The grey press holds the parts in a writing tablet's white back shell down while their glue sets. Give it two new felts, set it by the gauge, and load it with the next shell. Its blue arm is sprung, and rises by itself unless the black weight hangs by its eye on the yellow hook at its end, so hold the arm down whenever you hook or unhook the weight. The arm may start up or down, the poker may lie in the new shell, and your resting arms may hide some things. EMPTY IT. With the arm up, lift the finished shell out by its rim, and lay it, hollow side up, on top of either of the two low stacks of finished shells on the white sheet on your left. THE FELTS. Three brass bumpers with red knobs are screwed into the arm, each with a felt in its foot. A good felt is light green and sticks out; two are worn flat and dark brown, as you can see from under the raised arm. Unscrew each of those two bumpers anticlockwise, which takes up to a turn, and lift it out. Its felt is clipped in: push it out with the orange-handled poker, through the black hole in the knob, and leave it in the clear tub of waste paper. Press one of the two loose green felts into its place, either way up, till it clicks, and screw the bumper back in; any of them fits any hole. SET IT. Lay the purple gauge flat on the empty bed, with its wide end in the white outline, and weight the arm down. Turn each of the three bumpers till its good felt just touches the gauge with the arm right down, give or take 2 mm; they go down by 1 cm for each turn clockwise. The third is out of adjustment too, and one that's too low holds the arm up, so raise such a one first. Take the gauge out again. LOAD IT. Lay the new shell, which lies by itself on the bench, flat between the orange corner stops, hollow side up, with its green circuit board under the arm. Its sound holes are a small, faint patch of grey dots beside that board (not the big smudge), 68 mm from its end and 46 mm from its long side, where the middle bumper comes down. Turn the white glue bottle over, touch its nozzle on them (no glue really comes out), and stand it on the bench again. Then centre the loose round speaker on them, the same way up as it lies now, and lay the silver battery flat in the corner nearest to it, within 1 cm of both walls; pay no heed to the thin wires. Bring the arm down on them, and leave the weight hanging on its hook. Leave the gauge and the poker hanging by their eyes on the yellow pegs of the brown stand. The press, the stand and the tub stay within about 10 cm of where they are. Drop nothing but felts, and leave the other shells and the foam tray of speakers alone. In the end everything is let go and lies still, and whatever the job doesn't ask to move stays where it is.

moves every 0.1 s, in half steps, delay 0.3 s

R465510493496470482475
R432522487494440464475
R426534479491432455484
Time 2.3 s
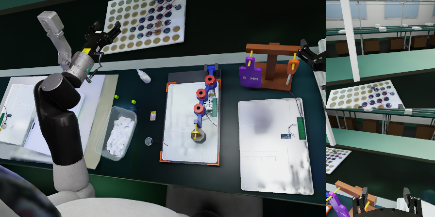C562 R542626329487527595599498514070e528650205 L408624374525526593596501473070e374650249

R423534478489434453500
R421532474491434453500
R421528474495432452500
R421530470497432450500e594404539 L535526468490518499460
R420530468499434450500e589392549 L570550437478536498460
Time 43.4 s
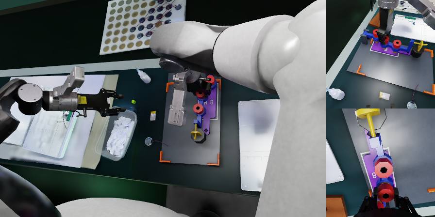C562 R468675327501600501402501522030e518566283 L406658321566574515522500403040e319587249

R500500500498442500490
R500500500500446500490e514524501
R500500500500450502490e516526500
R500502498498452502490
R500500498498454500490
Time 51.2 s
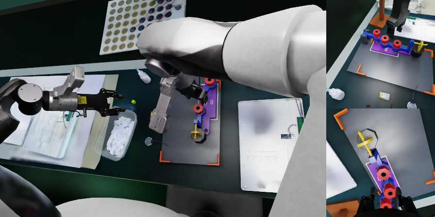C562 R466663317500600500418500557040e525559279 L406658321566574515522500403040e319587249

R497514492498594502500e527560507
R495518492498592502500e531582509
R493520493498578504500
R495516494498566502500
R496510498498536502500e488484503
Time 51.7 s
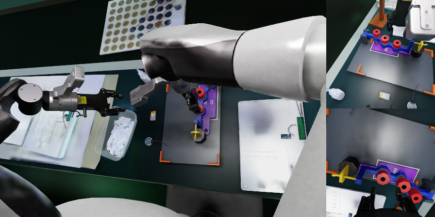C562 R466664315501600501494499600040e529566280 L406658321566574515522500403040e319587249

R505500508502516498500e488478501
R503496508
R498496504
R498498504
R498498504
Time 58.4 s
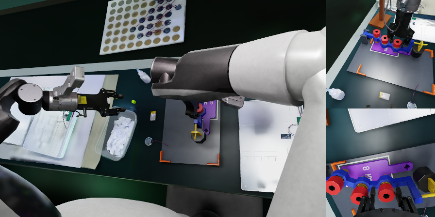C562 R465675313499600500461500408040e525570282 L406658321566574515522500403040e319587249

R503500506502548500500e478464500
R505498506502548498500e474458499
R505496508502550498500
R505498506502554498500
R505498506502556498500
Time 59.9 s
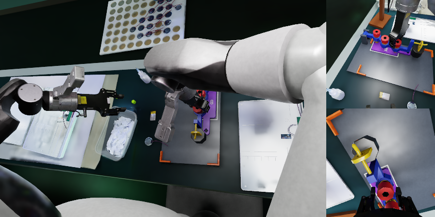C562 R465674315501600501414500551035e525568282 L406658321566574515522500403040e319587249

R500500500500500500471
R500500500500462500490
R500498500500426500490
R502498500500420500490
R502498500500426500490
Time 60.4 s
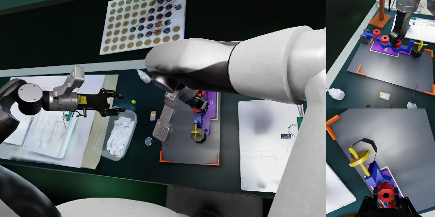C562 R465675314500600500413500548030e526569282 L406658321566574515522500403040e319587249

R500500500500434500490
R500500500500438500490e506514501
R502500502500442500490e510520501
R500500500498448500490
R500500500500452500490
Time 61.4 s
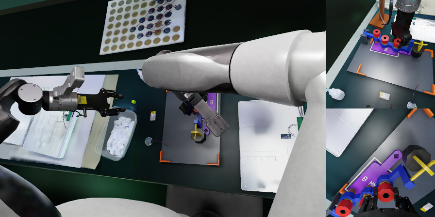C562 R465674314500600500422500437030e527572282 L406658321566574515522500403040e319587249

R500502500498478502490e502504500
Re500492500
R502500502502502500514
R502500502500500500511
R500500502500500500509
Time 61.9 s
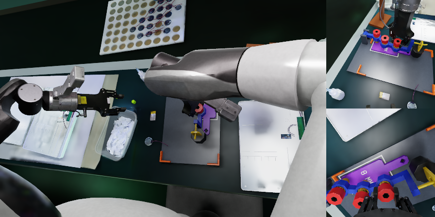C562 R465674314499600500446500416030e529577282 L406658321566574515522500403040e319587249

hold
hold
hold
hold
hold
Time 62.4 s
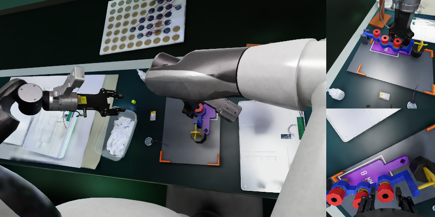C562 R465674314500600500445500416040e529576282 L406658321566574515522500403040e319587249

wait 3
R500482500
R500464500
R504458500499508508500e515454486 L545506504498488500500
R508462497496516519500e532452477 L589514505498478500500
R520468498492534537500 L616514494498482500500
R523472494487548554500 L616514496498482500500
R533480491484554558500 L616514496498482500500
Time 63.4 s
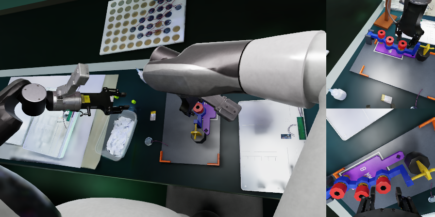C562 R465668313494600499442496419040e532572279 L411659322564574520530500405040e320589252

R531482487482554558500e603534409 L616516494498482500500
R533484487482554558500e591538404 L618514494498482502500
R537486488482554556500 L618512492496482502500e591592563
R539488488480556556500 L620512494496482502500e606596556
R537488488480554556500 L620514494496480502500
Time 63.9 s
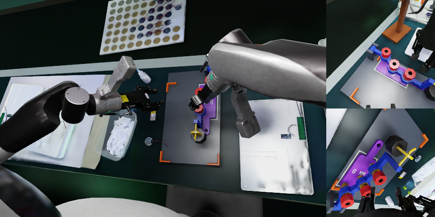C562 R469661312447585500426454452040e556575262 L438663324557576532549500413040e332602268

R541490486480552556500 L576506492498490500500
R543490488478554559500 L529500491
R545492489478554559500
R547492487478552557500 Le495484509
R549492489478550557500 Le495482511
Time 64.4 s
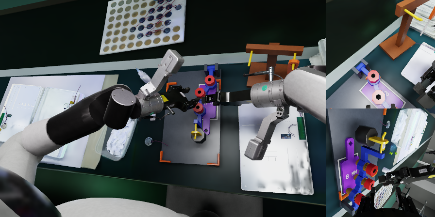C562 R479654312414544527454411500040e570585236 L462665323550578538561500421040e353619280

R549494491478548559500 L496500504
R550496493478548559500
R550496493480548558500
R552496493480546560500
R552498495480544562500e498530498
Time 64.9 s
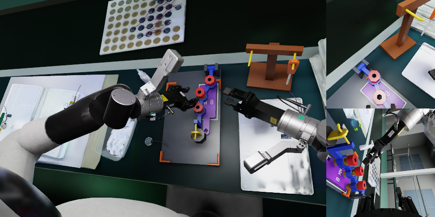C562 R491650312420508559508403524040e573589225 L462665323550578539561500421040e353618281

R548498497482544562500e496534500 Le497486508
R550500497480546562500 Le497484508
R548500497480544564500
R550494501482544564500
R549492503482544562500
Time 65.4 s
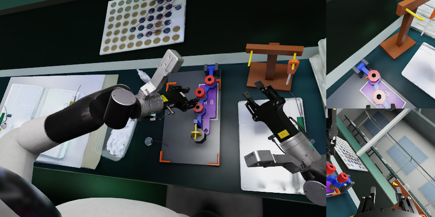C562 R507647314458484589568430520040e572595224 L462666323550578538561500421040e353617282

R551490505482546562500
R549488505482546562500e497530468
R550488501482546562500
R532498495488528537500
R505502491495506511500
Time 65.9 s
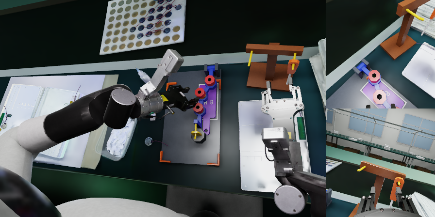C562 R522645316509490599597480489040e571600225 L462666323549578538561500421040e352616282

R499504494
hold
hold
hold
hold
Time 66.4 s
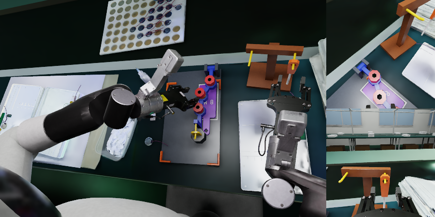C562 R528644315526501597597500474040e571604220 L462666323549578538561500421040e353616282

hold
R510502535 L517512512
R519506572 L533524525
R519498566 L532528521
R512496543 L523526514
R506500520502500498460e495516494 L515526509
R503500508502502498461e495516488 L511526505
R502508498498502500474 L506516501500500500460
R498508498498500500480 L504506498500500500460
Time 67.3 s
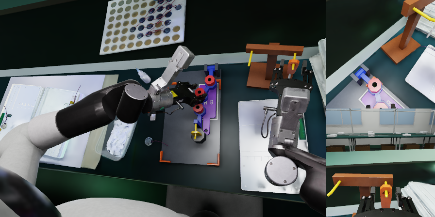C562 R531645327526500597597500474033e570606223 L467671328549578539561500421040e358618284

R500508498498500500480 L502502498500500500471
R500508498498500500480 L502502498500502500471
R498508498 L502502498500502500471
R498508498
R500508498
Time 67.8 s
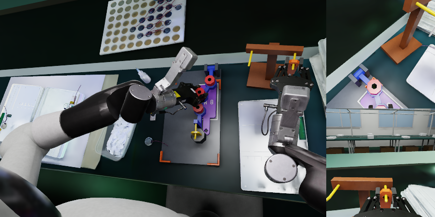C562 R531644328527499596596500473022e569608222 L468674328550578539561500421031e359618285

R500508498
R498508498
R498508498 L502496498
R500508498 L502492498
R500508498 L502490498
R498508498 L502488498
R498508498 L502490498
R500508498 L502494498
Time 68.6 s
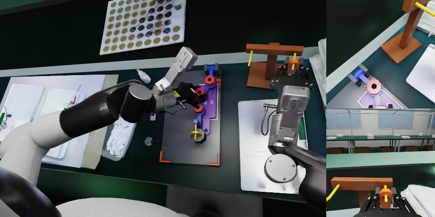C562 R531644328527499596596500473022e569608222 L468674328550578538561500421031e359618285

R500508498 L502494498
R498508498 L502494498
R498508498 L502496498
R500508498 L502496498
R500508498
R498508498
R498508498
R500508498
R500508498
R498508498
R498508498
R497502490 L500476500
R494498480 L500452500
R488496459 L500430504
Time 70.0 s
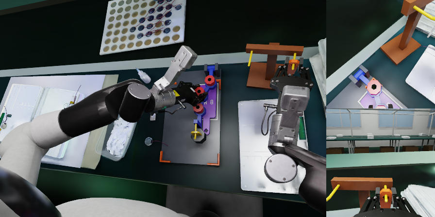C562 R531644328527499596596500473022e569608222 L468672328550578538561500421031e359618285

R482494445 L501420506
R438494460510472499490 L472428503504504498490
R396490482522446498490e499506474 L445440495504512496490
R386490489520444498490e496514480 L402470490502518498490e393440456
R384488487516446498490 L380490484504522498490e376430430
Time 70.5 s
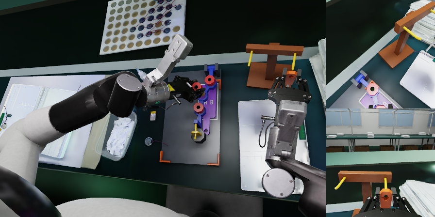C562 R526643320522498598598500478022e570606219 L468658326551578536559499420030e357613285

R378474490514446499490 L364508484504520500490
R378468490512450497490 L365516477500520502490
R378462488510452497490 L367520475500520502490
R376464488508452497490 L367522475502522502490
R376464486506452497490 L367524473502522504490
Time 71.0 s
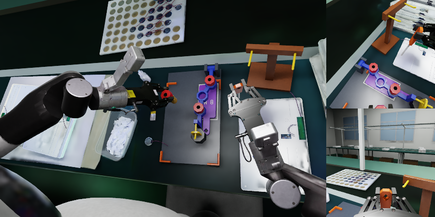C562 R490639315466484593594498534022e569609218 L441653318562575523538497408030e332598269

R374466485504452498490e484532524 L369524473503522506490
R373468481500454496490e479538528 L369526473503524506490
R377470480498458496490 L368528471503524506490
R375466476498456496490 L370532469501524506490
R373466477498456496490 L372534467501524508490
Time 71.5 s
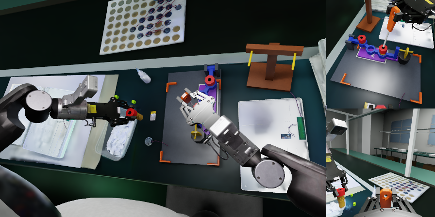C562 R457635310428486568569495572022e566615226 L410657308565575508513499401030e319586247

R375470478497456494490 L420522484501512506490
R373470477495456492490 L470510499
R375468478495456492490e426542582 L494504503
R373466475495456492490e410538585 L494504505
R427472491498478498490 L494504505
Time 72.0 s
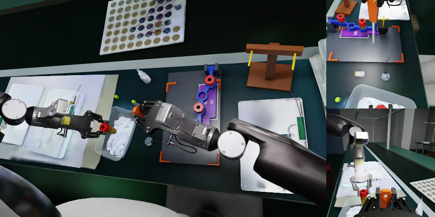C562 R424631302406496534534498594022e556624240 L389662302563578498496500400030e317581238

R476478504504494502490 L492504503
R501494508 L494502503
R501492506 L496502502
R503492506
R503492506
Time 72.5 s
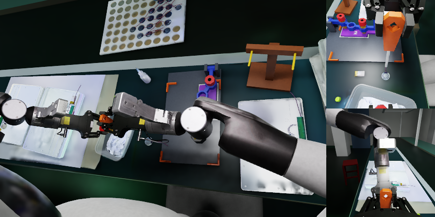C562 R408628298401500515515500599022e544629252 L388663302563578498497500400030e317581238

R500496504
hold
hold
hold
R463498508
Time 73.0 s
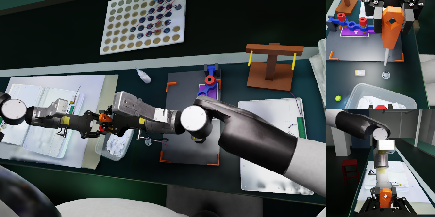C562 R408627298401500515515500599022e543629253 L388663302563578498497500400030e317581238

R427498513500500496490
R406496509
R406494509500498496490
R418500506499498494490
R432500507e434516519
R464510504e462518502
R488516497
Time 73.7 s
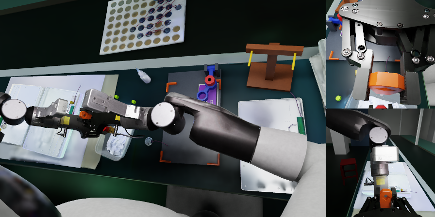C562 R390627302401503515515500599022e530632261 L388663302563578498497500400030e317581238

R500524498
R500526498
R500518498
R500510498
R500506498
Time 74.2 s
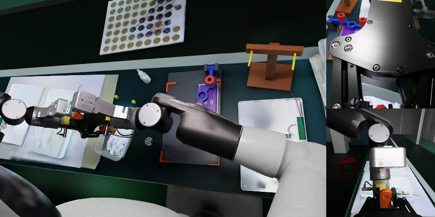C562 R383629303401504515515499599022e522634263 L388663302563578498497500400030e317581238

R500504498
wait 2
R502528498
R502552500
R504564500
R504556500
R502544500
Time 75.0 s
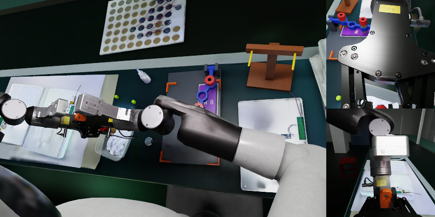C562 R383634302401503515515499599022e522635262 L388663303563578498497500400030e317581238

R502536500
R500520500
R502518502
R500466502
R496424502
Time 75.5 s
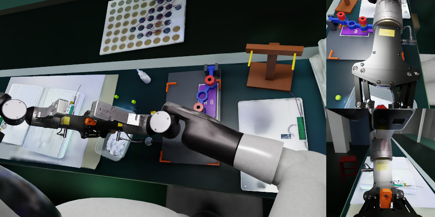C562 R384644302401503515515499599022e522637260 L388663302563578498497500400030e317581238

R496396500e499492510
R500398500e495494509
R545432491
R589466485
R613494487
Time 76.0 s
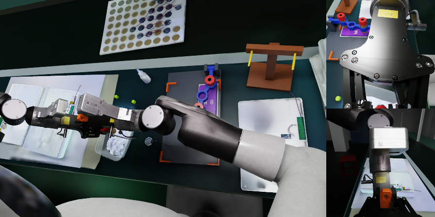C562 R384632303401505515515500599022e524636260 L388663302563578498497500400030e317581238

R615494484
R569498491e552496457
R522502498e512506479
R500498496
R500496498
